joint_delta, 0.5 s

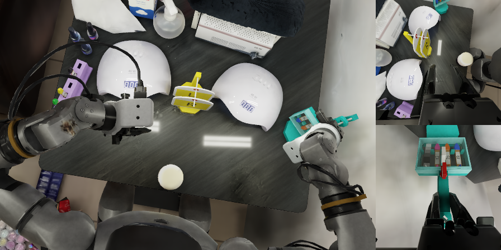R joints -67 -96 75 -10 -40 -5 60, 309 -356 177, 48 -54 -69, 74 68 -1, 18. L joints -71 78 -42 -32 -75 61 -34, 235 59 196, 15 -64 -75, -98 -22 0, 28. Camera 146 30 859, 15 -9 -99, 17 -98 11

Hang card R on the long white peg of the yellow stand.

R504502503502499499497482 L500500500500500500500501
